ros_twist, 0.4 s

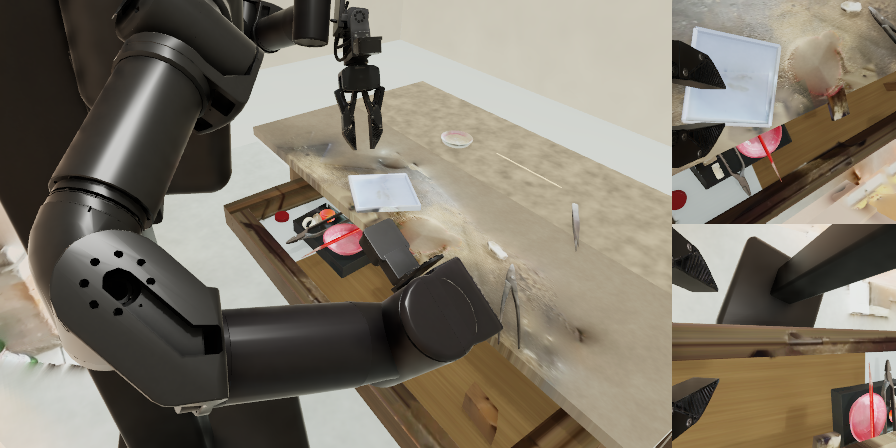R 198 -336 10, -17 47 -87, 94 35 0, 83. L 306 111 110, -3 -47 -88, -100 6 0, 34. Camera 34 -772 603, 18 77 -61, 97 -23 0

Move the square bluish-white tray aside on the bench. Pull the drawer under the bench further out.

right_twist: {linear: {x: -0.002, y: 0.037, z: -0.063}, angular: {x: 0.00, y: 0.00, z: -0.02}}
right_gripper: {position: 0.076}
left_twist: {linear: {x: -0.030, y: -0.028, z: -0.067}, angular: {x: 0.01, y: 0.00, z: -0.06}}
left_gripper: {position: 0.029}
